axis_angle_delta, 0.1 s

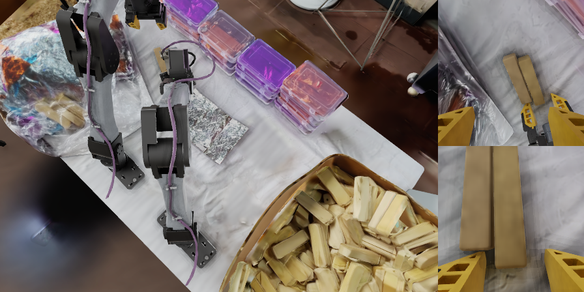R 339 257 17, 26 58 -77, 91 -42 -1, 49. L 363 376 154, -1 0 -100, 70 -71 -1, 62. Camera 98 -202 893, 19 19 -96, 71 -71 0

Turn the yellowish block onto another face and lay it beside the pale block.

right position: 0.3 1.3 -0.1; rotation: -0.85 0.39 0.36 1.0; gripper: 5.0
left gripper: 6.2
